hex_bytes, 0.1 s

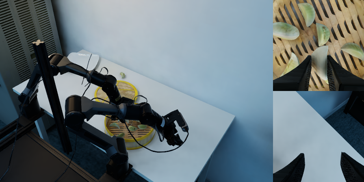R 171 814 689, 62 77 14, 23 -1 -97, 57. L -59 901 878, 29 96 -5, -40 7 -91, 23. Camera 978, 0 63 77, 100 0 0

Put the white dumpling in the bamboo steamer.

8008008008008008006D47F280D8437F47EB80EFFF
